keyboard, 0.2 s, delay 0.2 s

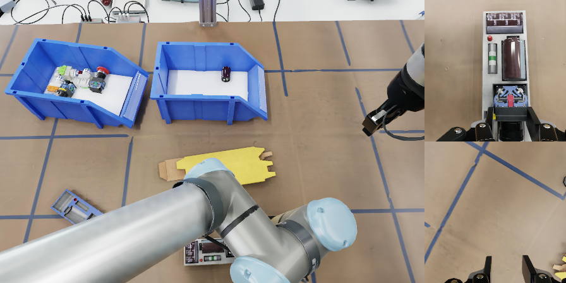R 355 544 303, 0 100 -1, -86 -1 -52, 36. L 73 724 73, -35 94 -2, -4 1 100, 39. Camera 771, 0 90 44, 100 0 0

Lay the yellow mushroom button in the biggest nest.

L> f1 x17
